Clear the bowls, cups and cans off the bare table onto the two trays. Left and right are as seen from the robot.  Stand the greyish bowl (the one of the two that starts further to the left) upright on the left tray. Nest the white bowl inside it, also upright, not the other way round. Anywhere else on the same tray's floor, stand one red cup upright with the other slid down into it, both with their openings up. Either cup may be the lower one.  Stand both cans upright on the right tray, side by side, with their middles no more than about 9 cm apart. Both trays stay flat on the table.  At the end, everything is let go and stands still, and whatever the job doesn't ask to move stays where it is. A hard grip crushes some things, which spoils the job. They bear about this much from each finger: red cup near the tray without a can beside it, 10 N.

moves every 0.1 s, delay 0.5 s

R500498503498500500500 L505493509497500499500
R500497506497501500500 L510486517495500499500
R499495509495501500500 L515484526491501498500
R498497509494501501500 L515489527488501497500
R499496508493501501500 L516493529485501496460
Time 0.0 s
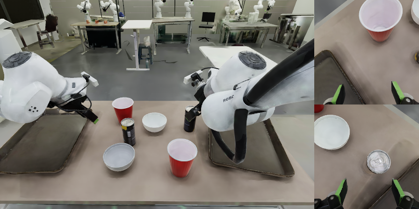C533 R537609397481584551580483558085e586502273 L428613398518587546582512445085e379502278

R499496508493501500500 L517494530483501496460
R499496507494501500500 L518495530482501496460
R499496507494501501500 L517496531482501495460
R500497506494501501500 L515496528485501496467
R499497506495501500500 L513496523489501497476
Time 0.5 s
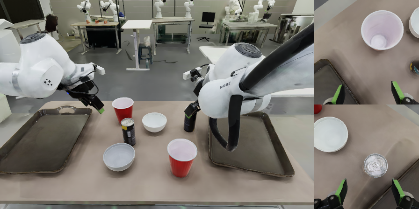C533 R537608400481588544581488558085e586502275 L434608407521592533583501444085e381503287

R498498506496500500500 L511496517491501498484
R499499503 L506497510495500498493
R500498503498500501500 L503497510497500499500
R500498503498501501500 L504497507497500499500
R500498504 L506497509497500499500
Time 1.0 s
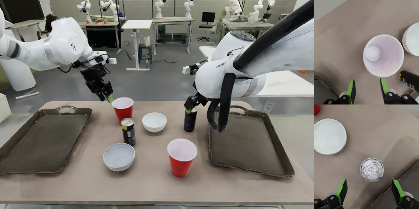C533 R537606403481592535582495557085e585502279 L442607421527596504581479446044e391508309

R499499504498500500500 L504498510498500499500
R499499502 L504498507498500499500
R499498503 L504497506
R500498503499500500500 L504498507498500499500
R500499502 L504499506497500499500
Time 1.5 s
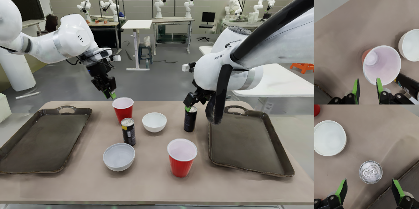C533 R537605405481593531582498557085e585503281 L446605427529595496581473447032e394513318

R500499502 L502499504
L501499502
hold
hold
hold
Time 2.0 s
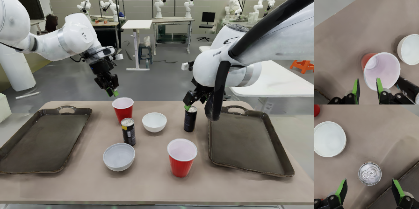C533 R537605406481594529582499557085e584503283 L448605430531595492580470448032e396516322

hold
hold
hold
R499511502499501500500 L501509500
R497521504 L502519500
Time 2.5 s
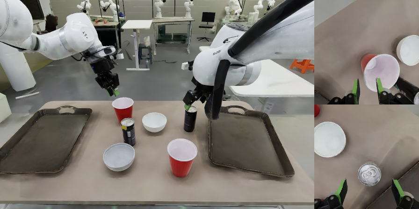C533 R537605406481594529582499557085e584503284 L448605431531595491580469449032e396517324

R496527506 L503525501
R496525505 L504524501
R498517503 L503516500
R498513503 L502512500
R498507501500500500460 L501507500501500500475
R499504501500500500460 L501504500501500500475
R499501500500500500460 L501502500500500500477
R500500500500500500460 L500500500500500500486
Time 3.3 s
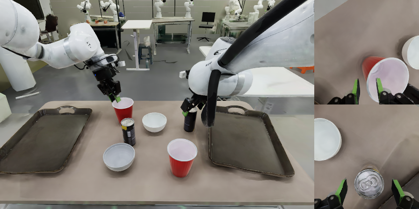C533 R536615408481594528583500556085e582504290 L449614430531595491580469449032e397518326

R500500500500500500460 L500500501500500501495
R500500500500500500460
R500500500500500500460 L503500499
R500500500500500500460 L506500497
R500493500 L510494494
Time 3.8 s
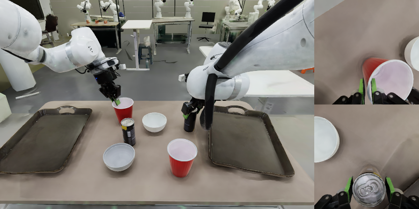C533 R535618409481594528583500556058e580504293 L450617430531595492580469449009e397519326

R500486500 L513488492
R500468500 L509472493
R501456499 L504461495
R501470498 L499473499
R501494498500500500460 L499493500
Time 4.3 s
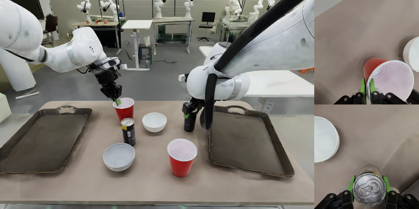C533 R535618409481594528583500556053e581504292 L452617429531595491580469449007e398518326

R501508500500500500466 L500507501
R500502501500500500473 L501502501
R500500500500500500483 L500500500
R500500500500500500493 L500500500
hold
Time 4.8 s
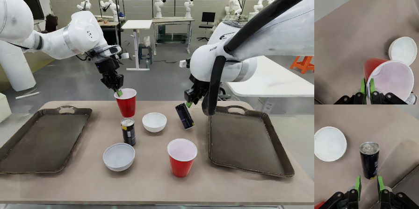C533 R535604409481594528583500556030e583503286 L455603427530595492581470449007e397515321

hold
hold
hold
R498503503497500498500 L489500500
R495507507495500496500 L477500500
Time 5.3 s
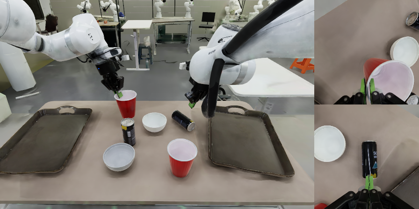C533 R535606409481594528583500556000e583503287 L455605427530595492581470449007e397516322

R494508510493500494500 L467499499
R495507509492500494500 L468497497
R497504506491500494500 L470498497
R496503506492500494500 L469498498501500501500
R496505506492500494540 L468498498
R496505505492500494540 L469498498
R497504506492500494540 L469499498
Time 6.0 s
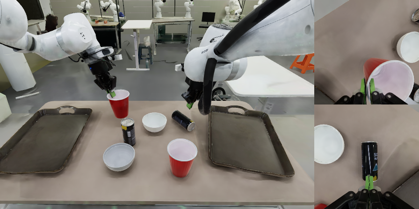C533 R533609412486597520583500556000e580505293 L445604428530595492581470449007e394515321

R497503506492500493540 L468499499
R497503505492500493540 L468497498500500501500
R497503506492500494540 L469497498
R497503505492500494533 L469498498
R497503506492500494524 L469499498501500501500
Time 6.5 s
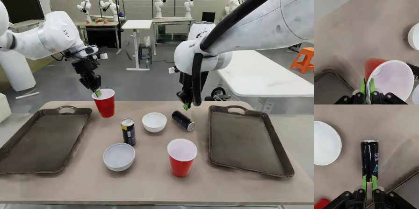C533 R531611414495600505582501557015e576508304 L428603427529595493581471449007e390512318

R496503506492500494514 L468500498
R497503506492500494505 L469499497
R497504506492500493500 L468501498
R496504506492500493500 L469501498500501501500
R498501504495500496500 L483501499
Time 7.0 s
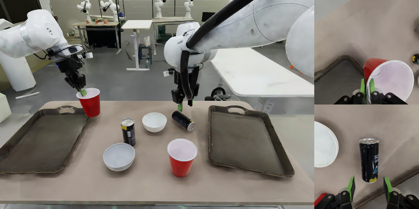C533 R530614416506599490582501557062e570515316 L412602428529596493581472449007e386511316

R499500504496500497500 L486502499
R499500503496500496500 L484503499
R497503505495500496500 L479504499
R498503505497500497500 L488503499
R500500503498500498500 L495505500
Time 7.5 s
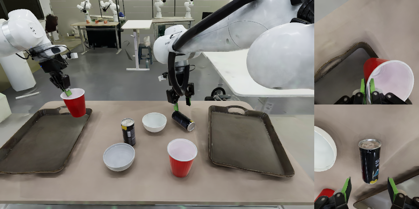C533 R528616419516596476582501557071e564525327 L395602427528596494581473449007e382510316

R499499502498500498500 L495507500
R498503503498500498500 L492508501
R499503504498500498500 L494506501
R500500503498500498500 L496505500
R499499503498500498500 L496506500
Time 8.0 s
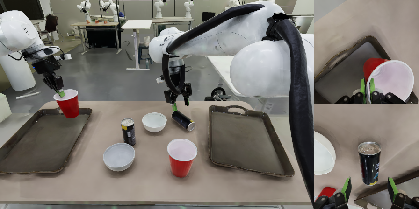C533 R527618420520593470582501557071e561532334 L388603427527596493581473448007e381510316

R499502503498500497500 L495506500
R499502502 L496504501
L499502501
R501498500
R502498500
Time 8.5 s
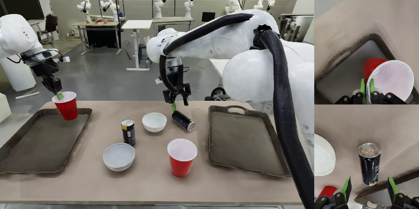C533 R526618422522592466582501557071e559537337 L385607427527596493581473448007e380511317

R502499499
R501499500
hold
hold
hold
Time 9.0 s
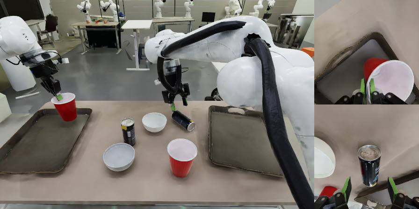C533 R526619422524591465582500557071e558541339 L384608427527596493581473448007e380511318

hold
R500511500
R500522499
R500530500
R500529500
R500522501 L499510498501500501500
R500518500 L499519497
R500511501500500500460 L499520497
R500507501500500500460 L499512499
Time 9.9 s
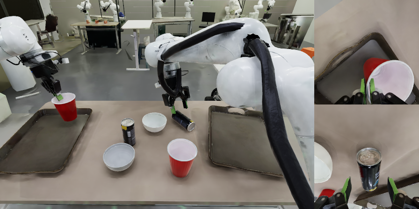C533 R526625422524590465582500557071e557541339 L384608427527596494581473448007e380511318

R500504501500500501460 L500505500
R500502501500500501460 L500504499
R500502501500500501460 L500502500500500500525
R499502500500500500460 L500501500500500500525
R499502500500500500460 L500500500500500500523
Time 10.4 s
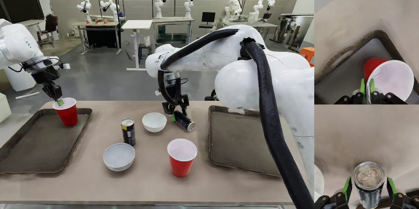C533 R526634422525590465582500557064e557543340 L384615426526596494582475448007e381511318

L500500500500500500515
R499495500 L499494500500500500506
R499488500 L499488501
R499469500 L496471501
R500454499 L494458501
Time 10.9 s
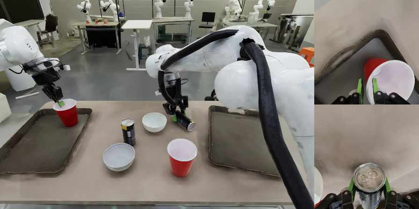C533 R527635422524590465582500557052e557543340 L384616426526596494582475448021e381512318

R500467499 L495471500
R501491499 L498492499
R501506499 L500507500
hold
R500493500 L500497500
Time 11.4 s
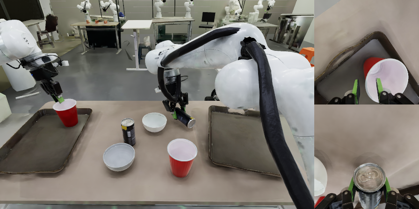C533 R526627422524590465582500557052e557542340 L383608427527596495581475448032e380511317

R501495499
hold
hold
hold
hold
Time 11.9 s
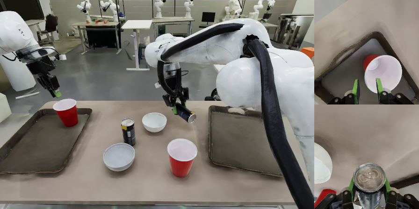C533 R526623422524590465582500557052e557541339 L382604427526596495582475448032e380510316

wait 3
R505495499502500501490 L511500494
R511490497503500502490 L522500488
R517486495505500504490 L531500484
R517487495506500505490 L530500484
R516490495507500505490 L528501484
R516490494507500505490 L529501484
R517491494508500506490 L529500484
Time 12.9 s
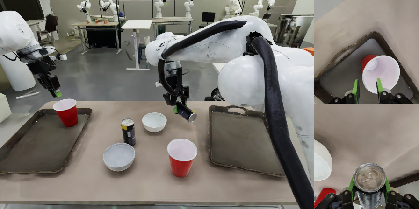C533 R527621422524591466582500557052e559538337 L385604426527596494582474448032e380510315

R518492494509500508490 L529500484500499499500
R517494495510500508490 L529500484
R516495495510500507490 L529501484
R514497495510500507490 L531500484
R514497496510500508490 L530500484
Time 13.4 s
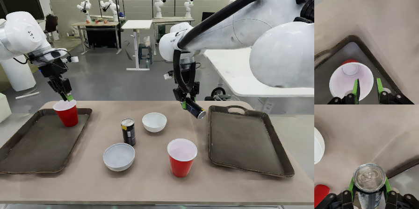C533 R536613420516596477582500557052e567522325 L401603417526596494581474448032e382507307

R514496496510500508490 L530500484
R513496496510501507490 L529500484
R512497496510500507490 L530500484
R513498497509500507490 L530500485500500499500
R514497498509500508490 L530501485
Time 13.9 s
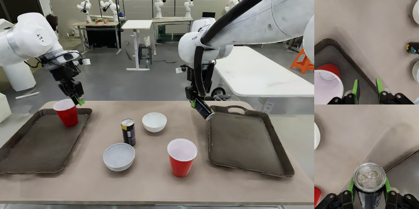C533 R545610417504600495582500558052e576511310 L417603409527596494582474449032e383505300

R512496498510500508490 L529501485
R511497496510500508490 L530500484
R512498496510500507490 L530499483
R513497498510500507490 L530500484500500498500
R513497498510500508490 L529500484
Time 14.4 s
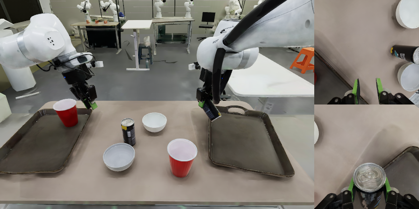C533 R553608416491599513582500557052e582505296 L433603401527596493581473448032e384504295

R512497497510500508490 L529501485
R511497498510500508490 L530500484
R511497498510500507490 L530500484
R512496498510500507490 L529500485
R513497497510501508490 L530501485
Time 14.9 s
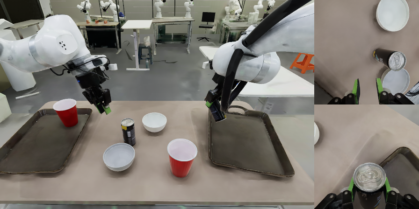C533 R560606414479593531582500557052e586503286 L448603392528596493581472448032e385503292

R513497497510500508490 L530501484499499499500
R514497498511500507490 L530502485
R514496498511500507490 L530500486
R514496498511500508490 L531500486
R515497498510500508490 L530501485
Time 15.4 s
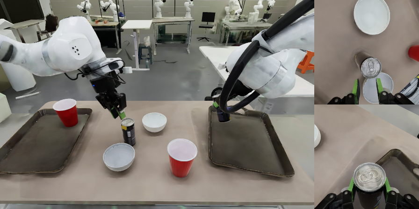C533 R566605412468583546582500557052e591503279 L464603384528596493581472448032e387503291

R517497498510500508490 L529502486
R517498497510500507490 L530502486
R519498497510500507490 L530502486500500499500
R519499496510500507490 L529502486
R518500496508500506490 L526502488
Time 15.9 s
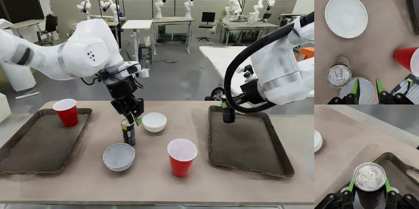C533 R574604410458568560582499557052e599504274 L480603375529595492581471449032e390504292

R516501497506501505490 L524502489
R512501499505500503490 L518502492
R506501501503500502490 L509501497
R505503501 L507501497
R503504501501500500490 L508501496
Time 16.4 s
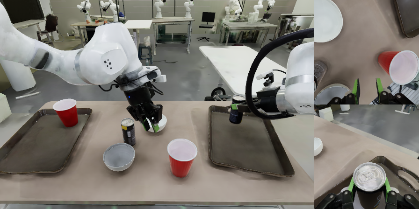C533 R584604408451551571582500557052e606505271 L495604366530595492581470449032e394504294

R504504501 L511502495
R505504501502501501490 L508501497
R504503501 L506501498
R503503502 L506501498
R503502502 L507501497
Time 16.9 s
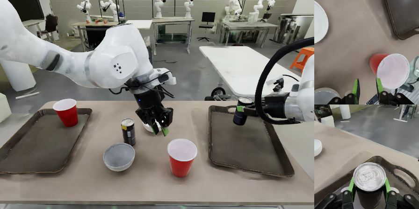C533 R588605406449545573582500558052e608506270 L503604363530595492581470449032e397505295

R504503502501500501490 L507502498
R503501502 L504501499
R502500502
R501499502
R501499502
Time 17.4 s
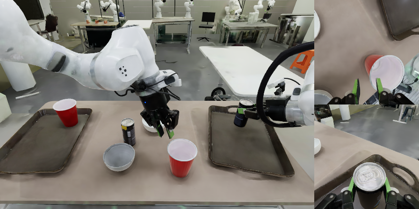C533 R589607406449543574582499557052e607506271 L507605361530595492581470449032e398506296

R501499502
R501499502
hold
hold
hold
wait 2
